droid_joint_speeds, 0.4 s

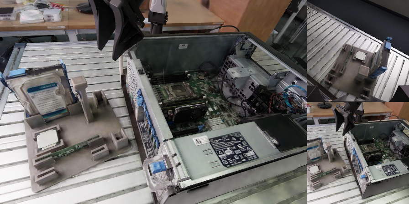R joints -7 113 108 -42 27 19, 490 -122 202, 55 -52 -66, -63 -77 9, 43. Camera 816 -47 397, -68 7 -73, -1 99 11

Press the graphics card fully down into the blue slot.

[0.01, 0.18, 0.17, -0.09, 0.17, 0.28, 0.42]
